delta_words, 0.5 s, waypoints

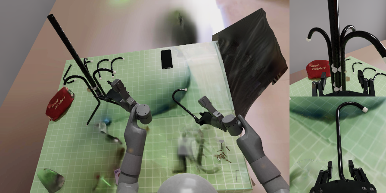R 91 1148 598, -49 66 57, 77 0 64, 36. L -356 852 640, -77 -1 64, 64 -1 77, 69. Camera 1206, -15 82 55, 98 18 0

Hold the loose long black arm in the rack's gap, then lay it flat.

R left 13 down 41 away 16 tipnear 1 tipright 1 close 10 L right 0 tipaway 0 open 1
